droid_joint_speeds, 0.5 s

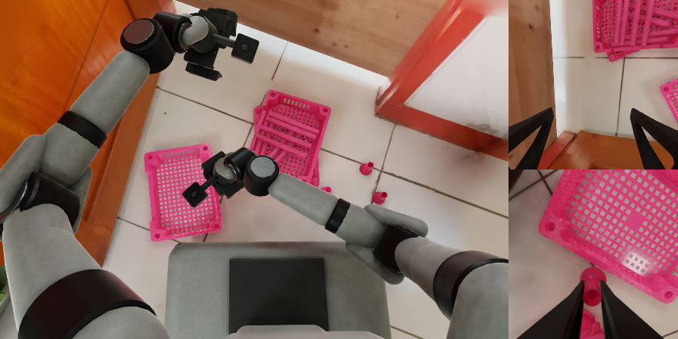R joints -14 9 -60 -92 -58 18 -80, 338 129 95, -13 21 -97, 77 64 3, 18. L joints -44 37 -39 -89 -22 3 -67, 580 107 310, 25 -34 -91, -86 34 -37, 88. Camera 121 57 942, 30 -2 -95, -1 -100 1

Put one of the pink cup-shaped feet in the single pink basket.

[0.04, -0.41, 0.01, 0.54, -0.14, -0.05, 0.14, 1.00, -0.01, -0.01, 0.01, 0.02, 0.00, -0.02, -0.01, 0.00]
